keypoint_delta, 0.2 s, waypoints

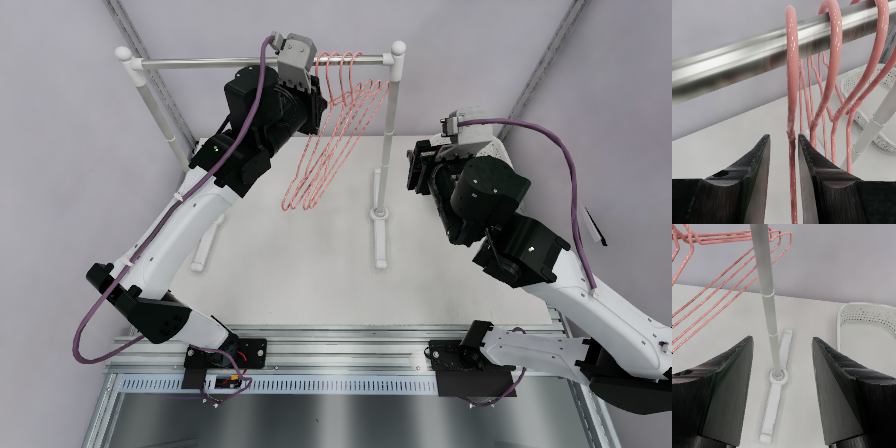R 149 413 396, -14 2 99, 99 -2 14, 46. L -43 400 522, 44 10 89, 90 1 -45, 20. Camera 851, -2 86 51, 100 2 0

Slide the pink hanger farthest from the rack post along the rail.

R500501500496499500505500501 L498500503486500507522500489
